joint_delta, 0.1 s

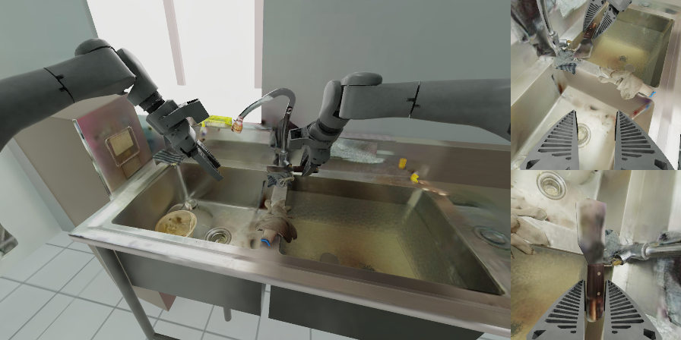R joints 52 -43 -100 -101 17 -53 50, 702 -150 97, 51 6 -86, 86 2 51, 33. L joints -38 56 72 -89 -30 49 -77, 599 148 151, 14 -53 -84, -97 -25 0, 68. Base. Camera 45 27 474, 86 0 -50, 1 -100 1

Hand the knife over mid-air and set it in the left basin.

R515604499503569450451476 L500500500500500500500501 B500500500
